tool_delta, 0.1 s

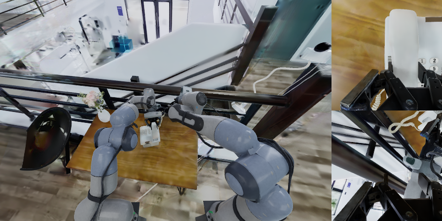R 36 761 698, -40 71 59, -73 15 -67, 58. L -115 1031 651, 9 89 -45, -99 2 -16, 46. Camera 1126, -1 77 63, 100 2 0

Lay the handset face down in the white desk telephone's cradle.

R500500500500500500499 L500502504500501500459
